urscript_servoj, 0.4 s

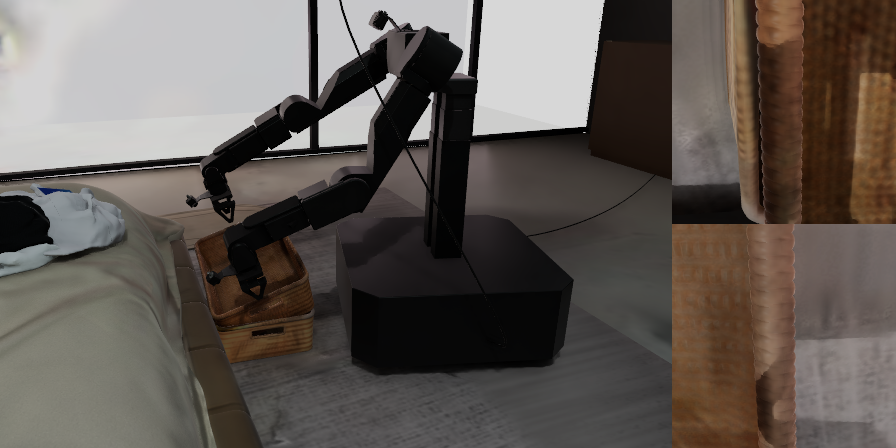R joints -60 -4 9 0 4 3 76, 655 -183 317, -25 -19 -95, 22 -97 13, 64. L joints 32 -3 2 35 21 5 -83, 557 189 235, -23 -33 -92, 27 -93 26, 65. Torso joints 262. Base. Camera 468 1635 941, -8 -94 -34, -100 9 0
servoj([-1.0395, -0.0665, 0.1544, -0.0046, 0.0759, 0.0595, 1.3189]) # right
rq_move(92) # right
servoj([0.5608, -0.0561, 0.0300, 0.6108, 0.3634, 0.0864, -1.4424]) # left
rq_move(89) # left
set_torso([0.262])
set_base([0.000, 0.000, 0.0000])

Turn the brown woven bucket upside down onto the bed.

servoj([-1.0252, -0.0665, 0.1546, -0.0046, 0.0759, 0.0610, 1.3026]) # right
rq_move(90) # right
servoj([0.5626, -0.0561, 0.0300, 0.5784, 0.3688, 0.0695, -1.4075]) # left
set_torso([0.268])
set_base([0.000, 0.000, 0.0001])
